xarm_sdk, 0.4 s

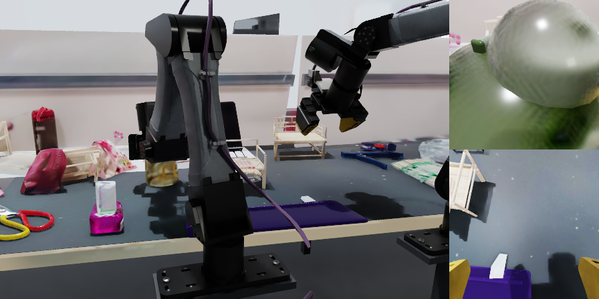R 272 -90 168, 56 0 -83, 4 -100 3, 92. L 467 271 100, 96 -18 -22, -18 -98 1, 93. Camera -497 368 339, 93 -26 -25, -27 -96 0
right.set_servo_cartesian([272.2, -90.0, 167.9, 178.2, -34.3, 3.1])
right.set_gripper_position(842)
left.set_servo_cartesian([467.2, 271.1, 100.3, 177.1, -77.5, -7.4])
left.set_gripper_position(850)

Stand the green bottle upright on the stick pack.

right.set_servo_cartesian([274.0, -107.5, 192.4, 179.8, -38.6, 6.4])
right.set_gripper_position(850)
left.set_servo_cartesian([467.8, 271.4, 100.4, 177.5, -77.5, -7.6])
